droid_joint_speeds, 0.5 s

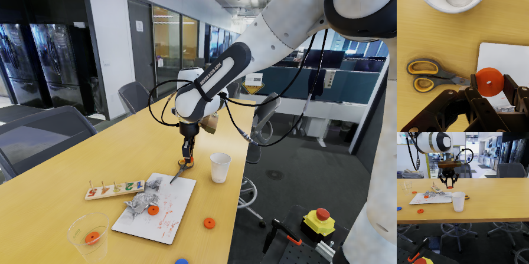R joints -10 14 8 -122 -5 138 -31, 576 -27 121, 2 -3 -100, -54 84 -3, 37. Camera 115 451 547, 59 -68 -42, -74 -67 3

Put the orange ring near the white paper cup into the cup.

[-0.11, -0.21, -0.12, -0.20, 0.05, 0.00, -0.06, 1.00]
